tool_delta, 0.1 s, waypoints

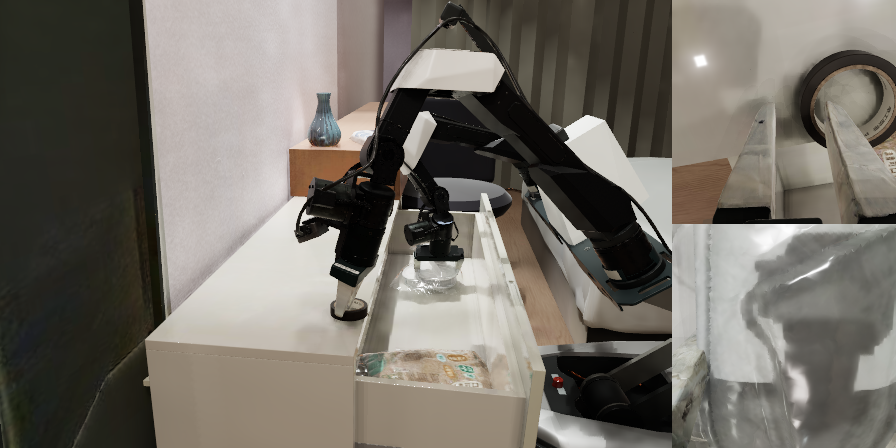R 280 593 1570, 3 90 43, 100 0 -6, 100. L 10 387 881, -25 96 9, 36 1 93, 29. Camera 699, 0 28 96, 100 1 0

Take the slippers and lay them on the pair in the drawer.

R500500500500500500501 L498502512499499501499
